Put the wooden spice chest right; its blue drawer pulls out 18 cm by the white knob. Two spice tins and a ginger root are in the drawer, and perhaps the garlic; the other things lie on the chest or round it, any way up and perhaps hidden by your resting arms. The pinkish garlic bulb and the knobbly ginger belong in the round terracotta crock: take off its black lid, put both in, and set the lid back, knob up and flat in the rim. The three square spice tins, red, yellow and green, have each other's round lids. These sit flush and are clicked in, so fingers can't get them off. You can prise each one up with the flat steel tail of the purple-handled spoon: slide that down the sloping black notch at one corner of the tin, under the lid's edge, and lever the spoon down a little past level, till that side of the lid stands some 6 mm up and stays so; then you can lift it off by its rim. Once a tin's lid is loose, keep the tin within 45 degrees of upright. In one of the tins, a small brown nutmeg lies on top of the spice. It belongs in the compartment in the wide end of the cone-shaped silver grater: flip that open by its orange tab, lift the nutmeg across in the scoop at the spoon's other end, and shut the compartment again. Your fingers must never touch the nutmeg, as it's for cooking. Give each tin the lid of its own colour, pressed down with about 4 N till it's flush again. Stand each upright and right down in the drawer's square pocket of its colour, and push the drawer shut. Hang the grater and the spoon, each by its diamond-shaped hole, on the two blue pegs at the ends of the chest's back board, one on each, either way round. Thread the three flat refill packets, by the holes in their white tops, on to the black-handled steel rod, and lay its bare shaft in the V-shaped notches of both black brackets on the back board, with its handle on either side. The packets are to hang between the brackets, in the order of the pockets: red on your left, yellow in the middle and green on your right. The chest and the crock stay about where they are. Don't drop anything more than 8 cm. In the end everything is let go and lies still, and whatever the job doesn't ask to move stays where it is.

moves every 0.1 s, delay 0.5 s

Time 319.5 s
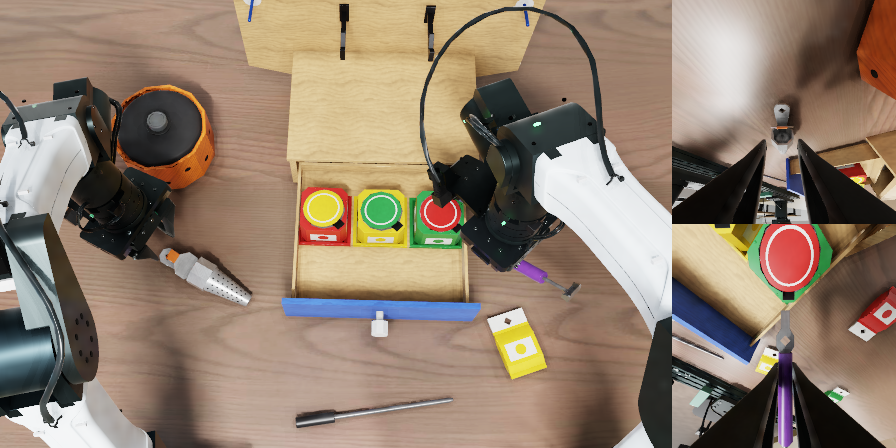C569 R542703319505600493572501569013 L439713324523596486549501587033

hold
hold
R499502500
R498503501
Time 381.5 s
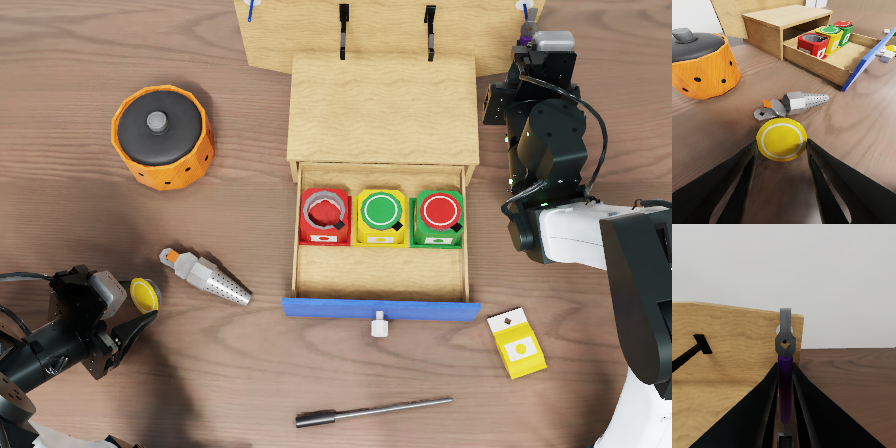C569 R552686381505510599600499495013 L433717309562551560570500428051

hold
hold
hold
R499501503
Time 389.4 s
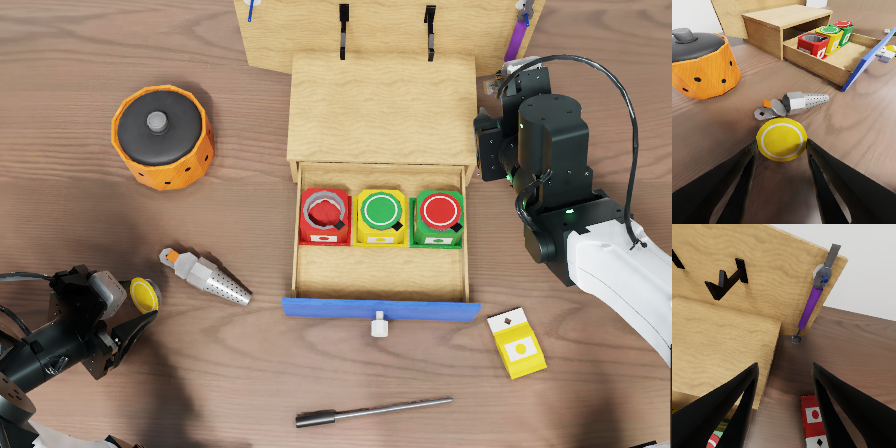C569 R544694359493562578597485520054 L433717309562551560570500428051

R473527468466480487500
R473525469467480488500
R479526474471483490500
R486529478474487491500
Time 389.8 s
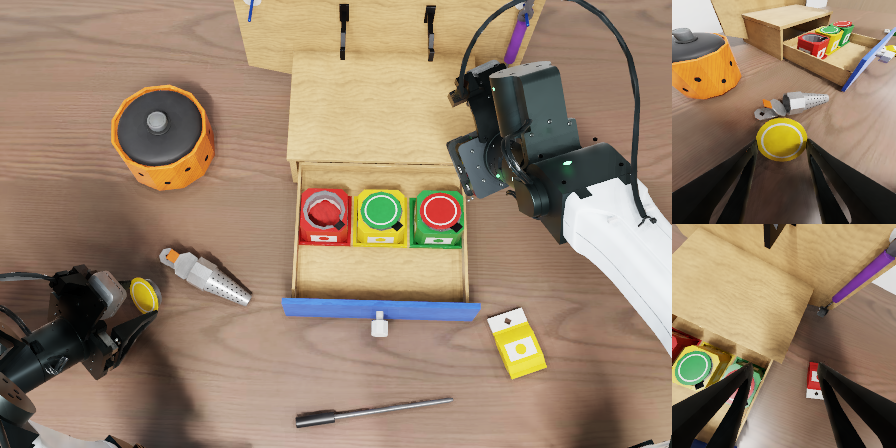C569 R537693349491586551589484543066 L433717309562551560570500428051

R491532486483491495500
R492533493490494498500
R494525494493496499500
R496521491493497498500
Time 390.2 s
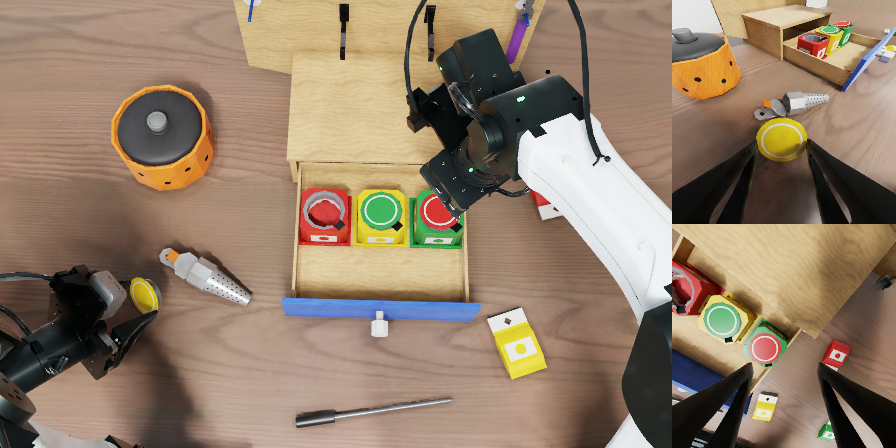C569 R531698339498599514578493562066 L433717309562551560570500428051

R497519490493497498500
R497518490494497498500
R497518490494497498500
R497518490494497498500
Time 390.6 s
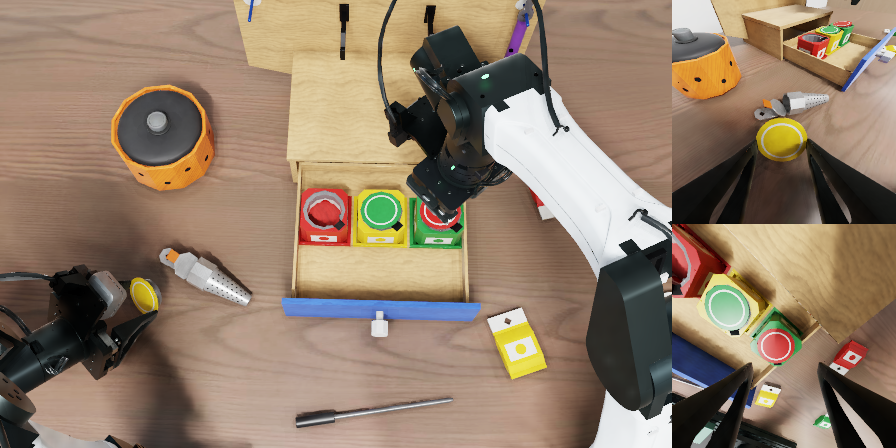C569 R529703338501600505575496566066 L433717309562551560570500428051

R498516491494497498500
R499512492495498499500
R500507494497499499500
R501503495
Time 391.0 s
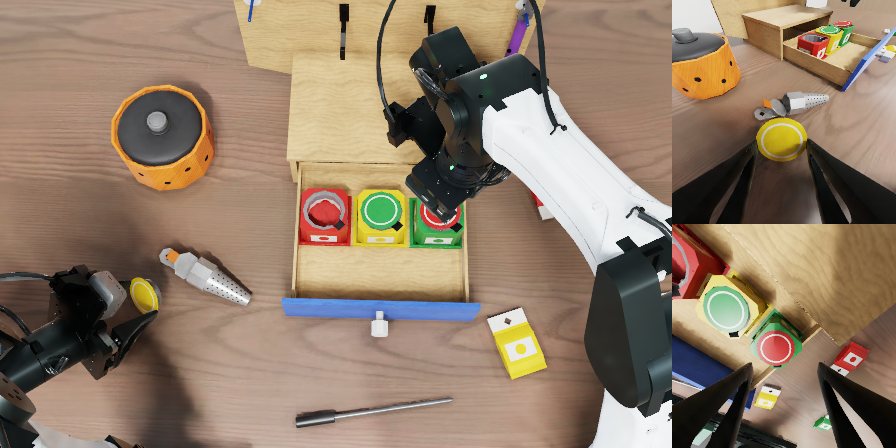C569 R529703338501600504575497566066 L433717309562551560570500428051

R501502497
R501501498
hold
hold
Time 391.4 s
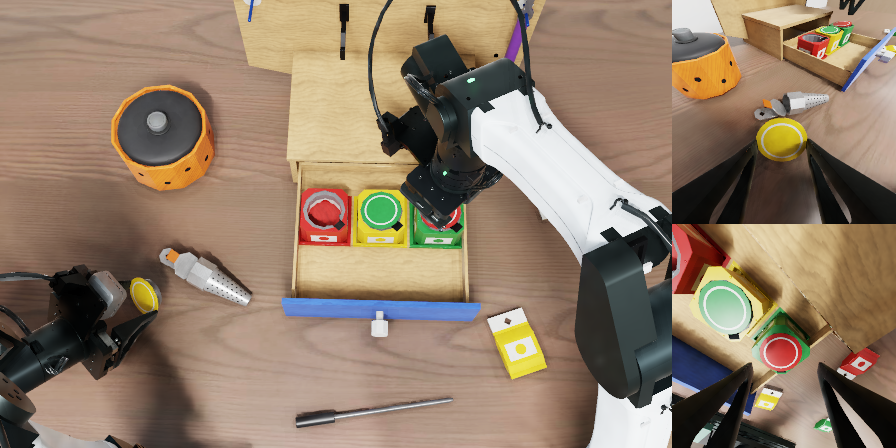C569 R528707336502600500573499568066 L433717309562551560570500428051

R501504498
R501508497499500500500
R500508498
R499507501
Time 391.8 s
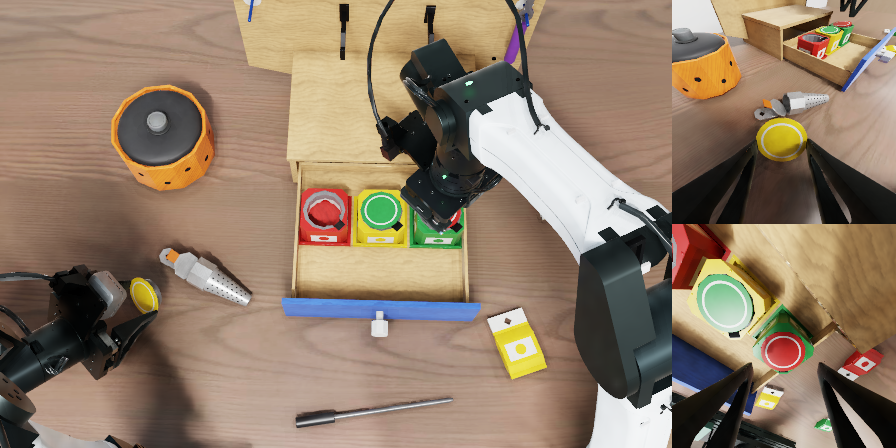C569 R528708335502600499573499568066 L433717309562551560570500428051

R498508501
R499507501
R498507502
R497508504
R497506504
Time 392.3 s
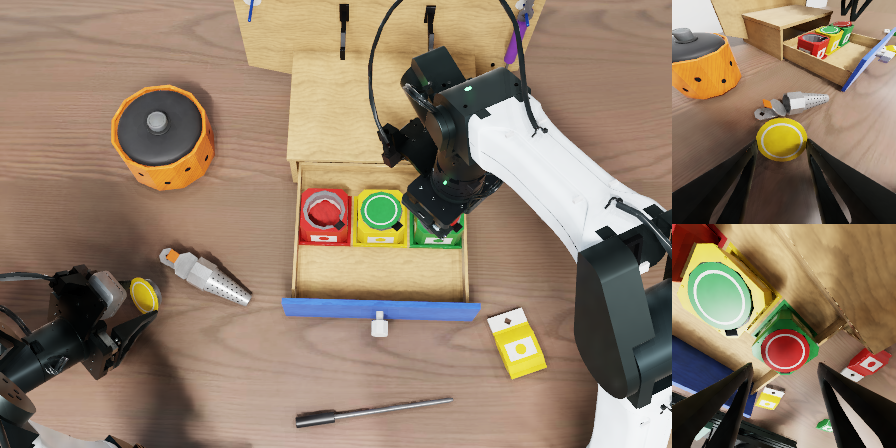C569 R529710334503600498573500568066 L433717309562551560570500428051

R498504503
R498501503
R498501503
R498501503
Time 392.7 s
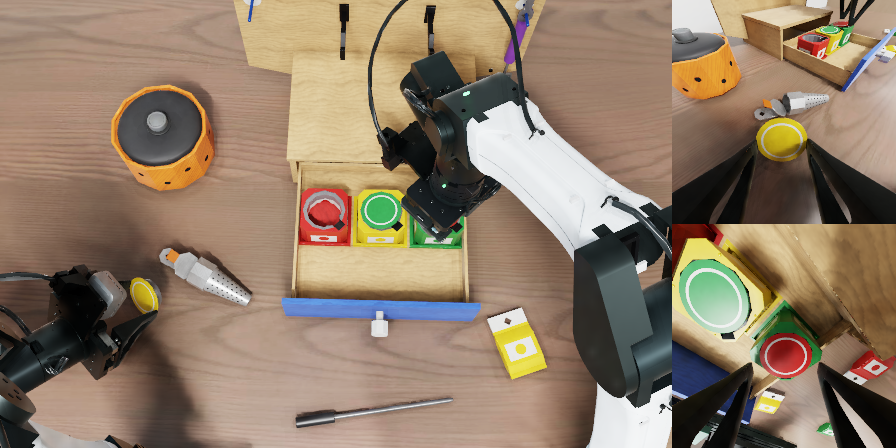C569 R528712334503600498573500568066 L433717309562551560570500428051

R498501503
R498501503
R498501503
R498501502
R499501502
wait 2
R499501501500500501495
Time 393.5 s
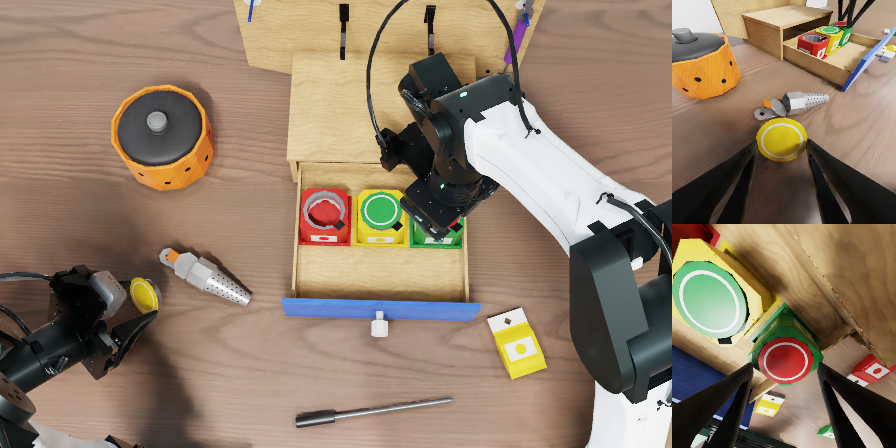C569 R528713334503600498573500569066 L433717309562551560570500428051

R499501501500500501495
R499501500500500501492
R500501499500500501492
R500501498499500500492
R501501497499500500492
R502501497499500500492
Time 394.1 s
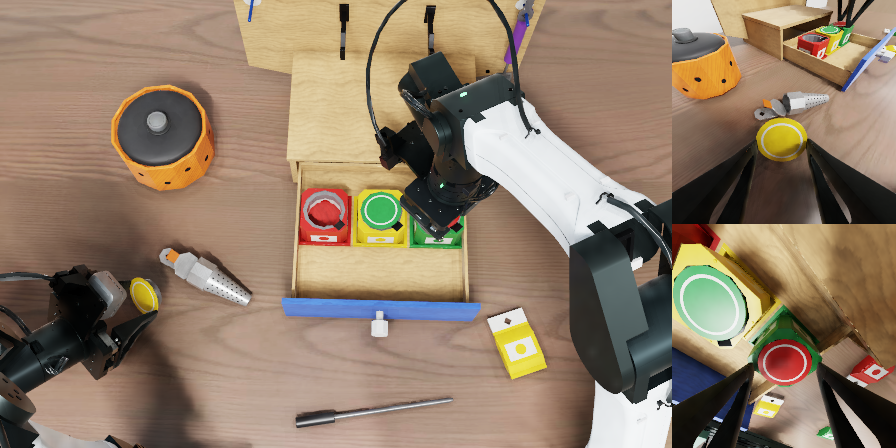C569 R528713335502600499573499569062 L433717309562551560570500428051

R502501497499500500492
R502501497499500500495
R502501497499500500495
R502501497499500500506
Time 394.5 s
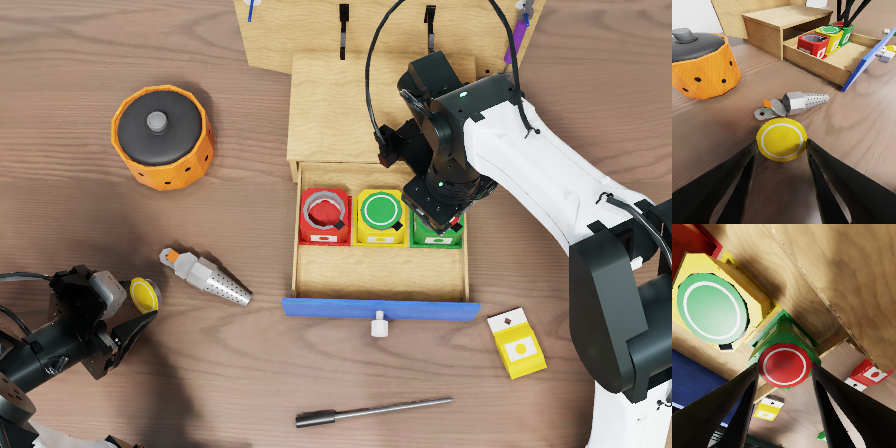C569 R527713336501600500573499569052 L433717309562551560570500428051

R502501497
R502501497
R502501497
R501501497
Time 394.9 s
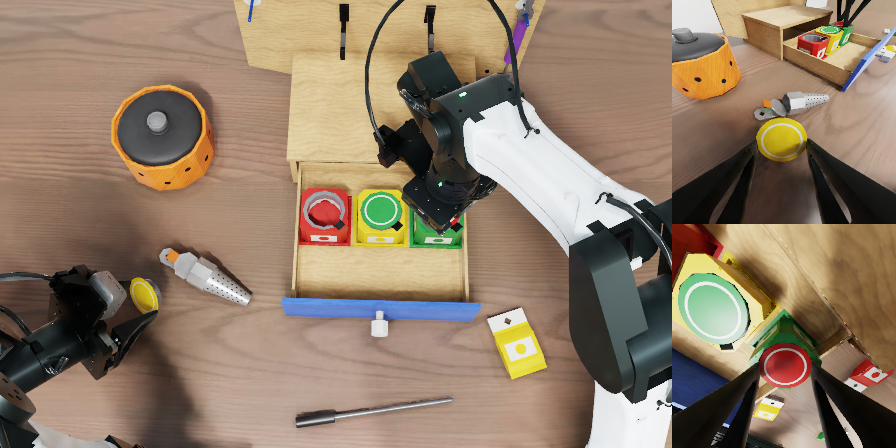C569 R527713336501600500573499569051 L433717309562551560570500428051

R501501497
R501501497
R502501497
R502501497
R501501497
R501501497
R501501497
R502501497
R501496499500500500500
R501491500502500501500
R499482503504500502500
R498473506507500503500
R498472505507500503500
R499470504507500503500
R500467503506500503500
R501465503505500502500
R500469504505500502500
R497470510508500502500
R496471512509501503500
R497471513509501503500
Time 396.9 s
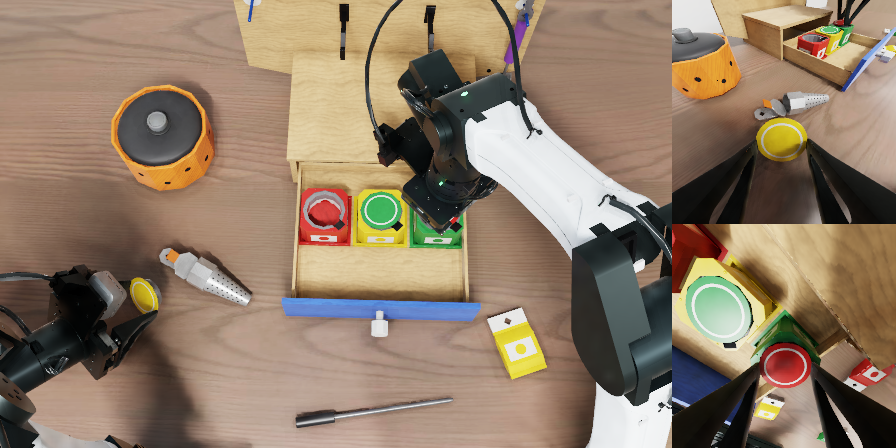C569 R527711335500600500573500569051 L433717309562551560570500428051

R497471513509501503500
R497471512509500503500
R497475511508500502500
R499485507505500501500
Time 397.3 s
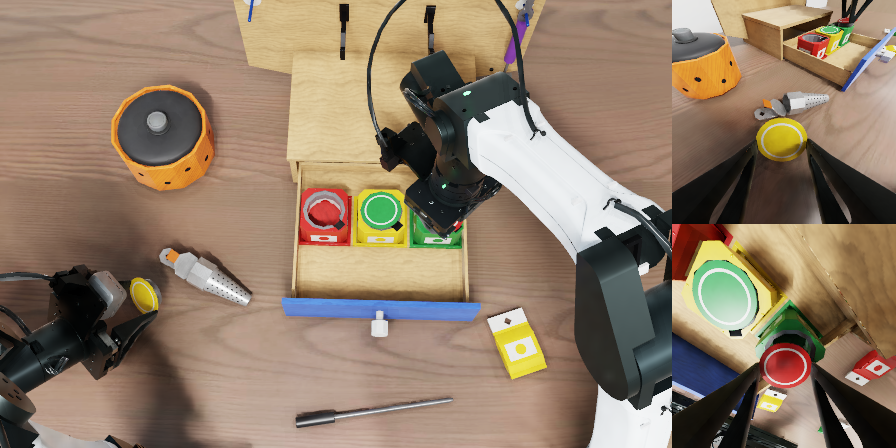C569 R528711333501600497572501569051 L433717309562551560570500428051

R501496503
R503501500
R502502500
R501501500
hold
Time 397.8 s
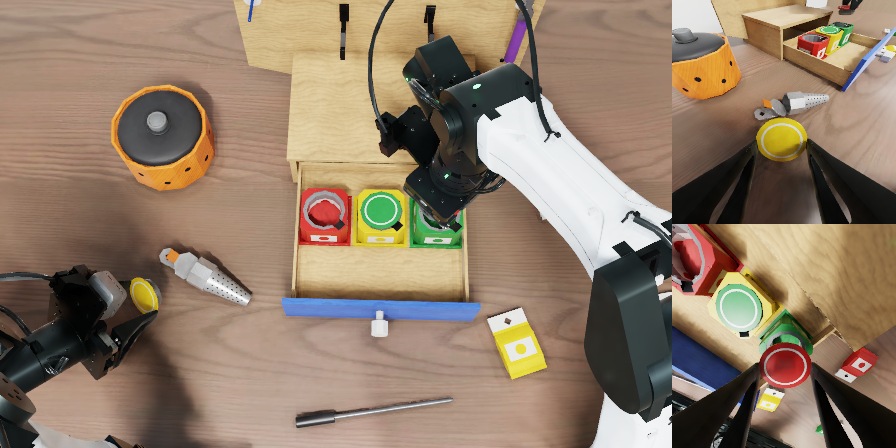C569 R526703336497600505572499569051 L433717309562551560570500428051

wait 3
R489503500499501499500
R477505499498501499500
R457502500499501500500
R443503498499502500500
R434508499500503502500
R430513502502504503500
R440520499501505502500
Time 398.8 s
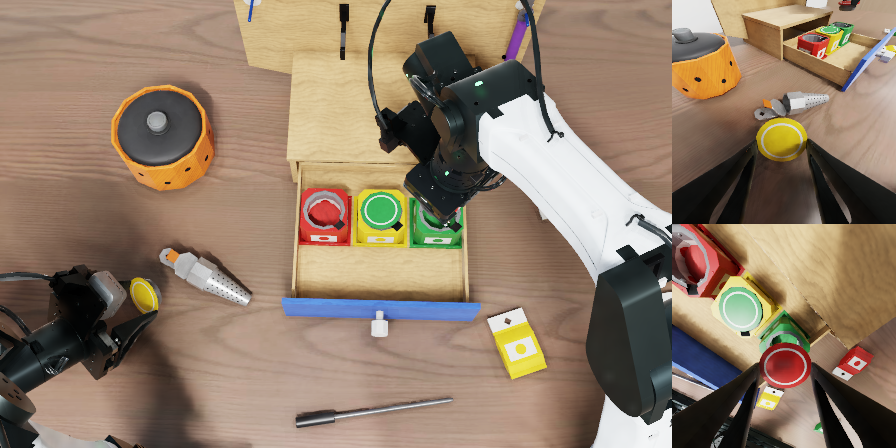C569 R524701337498600506572497569051 L433717309562551560570500428051

R449524495499505501500
R469525498499505501500
R483526502500505501500
R494521503500504500500
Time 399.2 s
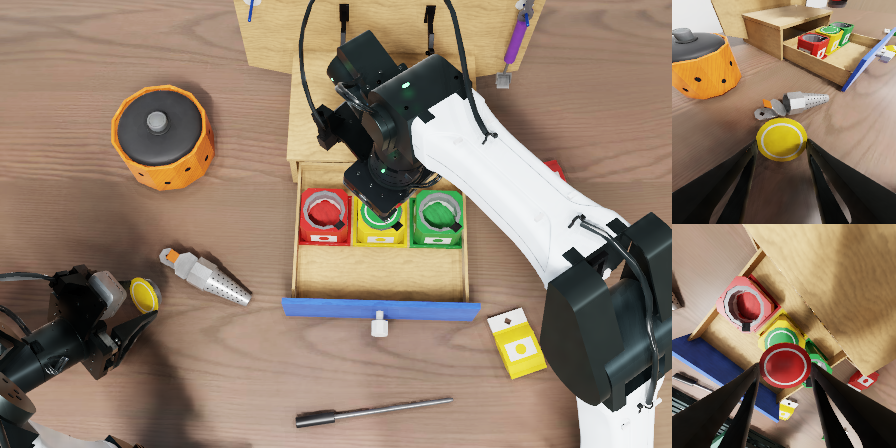C569 R503700337495599509570497572051 L433717309562551560570500428051

R500519499498503499500
R504520497497503497500
R504520496496502497500
R504520496496502497500
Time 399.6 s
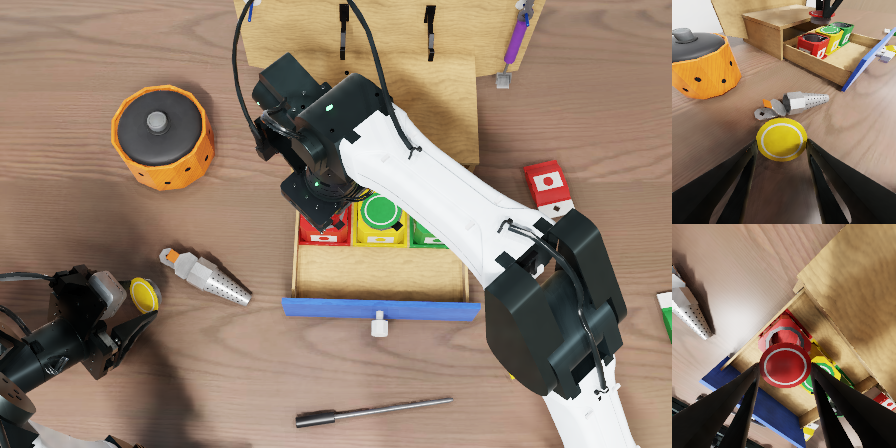C569 R489704336492599511571498571051 L433717309562551560570500428051

R504520496496502497500
R503519496497502497500
R503513497497501498500
R502505499
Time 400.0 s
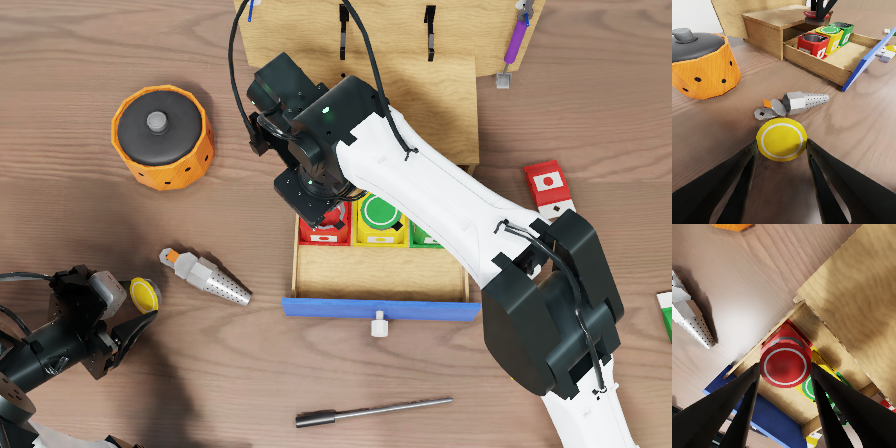C569 R488704337491599513571498570051 L433717309562551560570500428051

hold
hold
hold
R500502499
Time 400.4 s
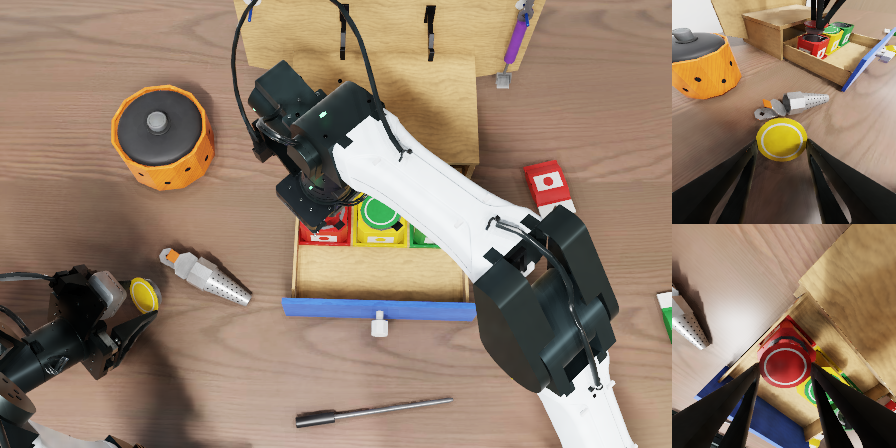C569 R489709336493599509573498569051 L433717309562551560570500428051

R501505499
R502507499500500499500
R502506499
R501506500
R501505502501501500500
R500505503
R501504502
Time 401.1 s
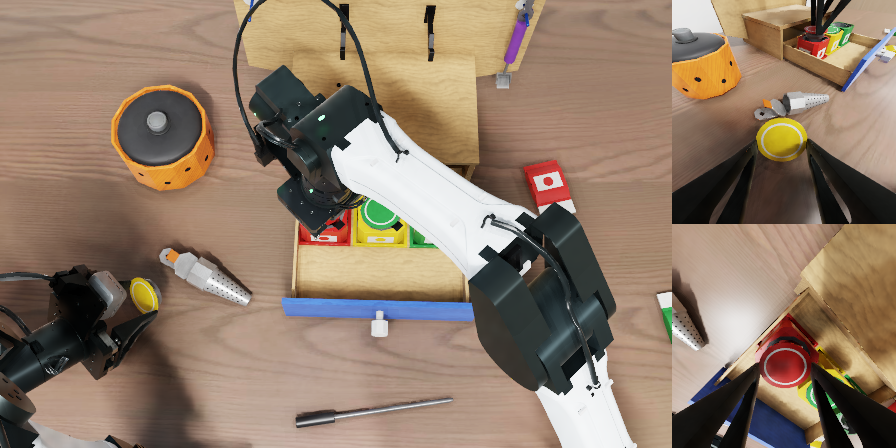C569 R490710336494599509573498569051 L433717309562551560570500428051

R501503501
R501503501
R501502501
R501502501
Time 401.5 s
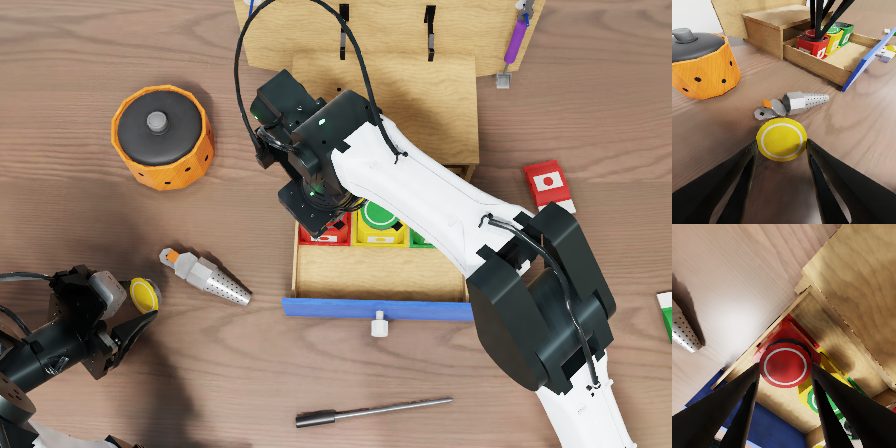C569 R490711336493599510573498569051 L433717309562551560570500428051

R501502501
R501502501
R501502501
hold
R500501500501500500514
R500501500501500500514
R501500499500500500508
hold
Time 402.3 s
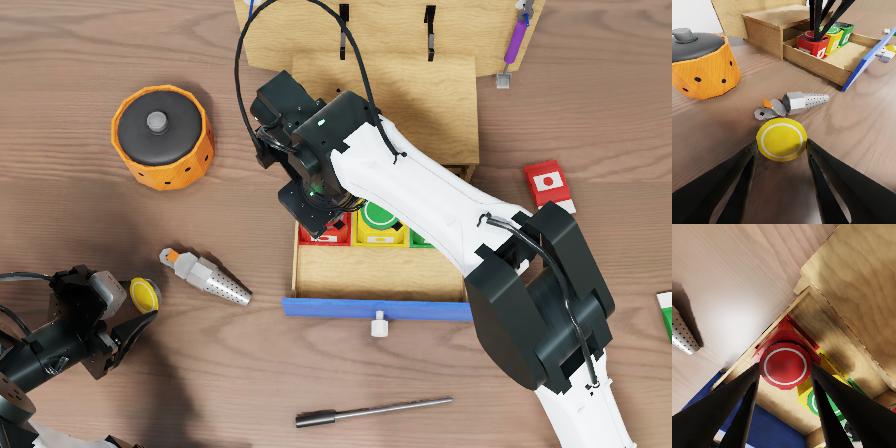C569 R490712336494599510573498568051 L433717309562551560570500428051

hold
hold
hold
hold
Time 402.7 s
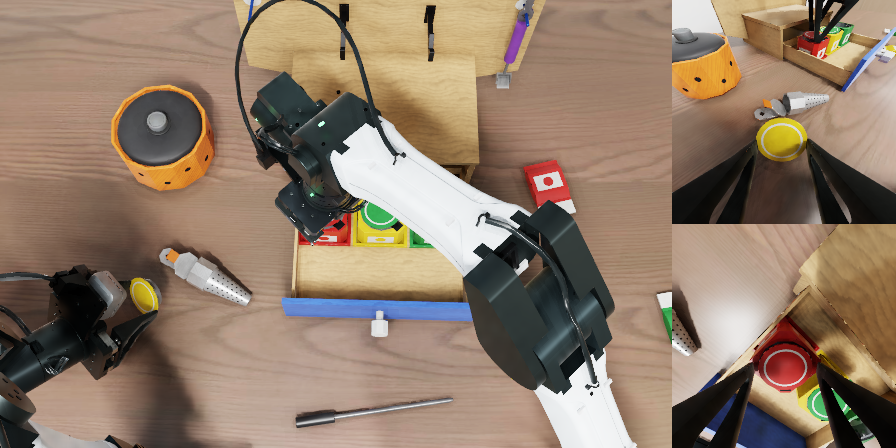C569 R490713337494599510573497568064 L433717309562551560570500428051

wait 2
R500493500501500501500
R500487501502500502500
R499482502503500503500
R498477503504500504500
R497472504505500505500
R496468505506500506500
R496471505506500505495
R496477504505500504495
R497482503504500503492
R497484503503500503492
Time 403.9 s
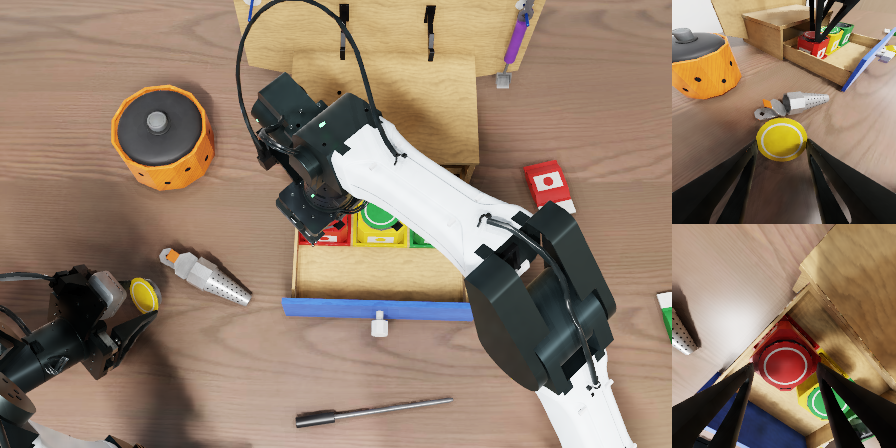C569 R490712336494599511573497568064 L433717309562551560570500428051

R497484503503500503492
R497484503503500503492
R497484503503500503492
R497487503503500503492
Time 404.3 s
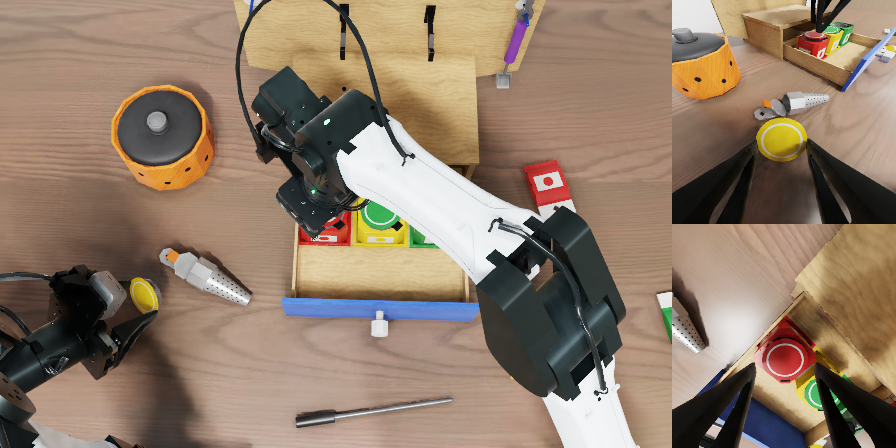C569 R490709337492599513573497568057 L433717309562551560570500428051

R498492503502500502492
R498497502501500501492
R499500502500500500492
R499500502500500500492
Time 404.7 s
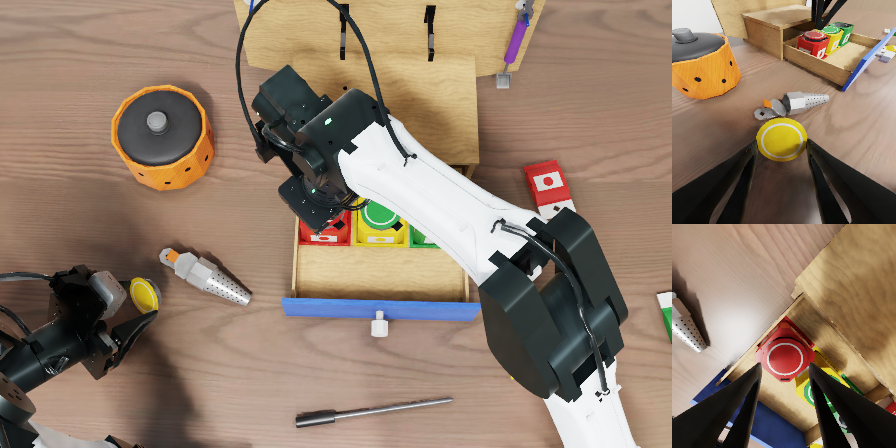C569 R490707337491599514573497568045 L433717309562551560570500428051

R499500502500500500494
R499500502
R499500502
hold
